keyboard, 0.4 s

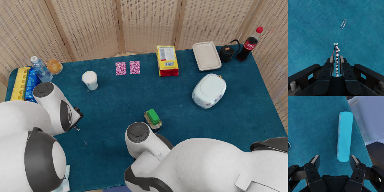R -18 980 219, 1 100 0, -32 0 -95, 62. L -336 983 368, 1 100 0, -63 0 -78, 11. Camera 1072, 0 89 46, 100 1 0

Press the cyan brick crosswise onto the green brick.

R> d20 f24 s22 e1 L> x11
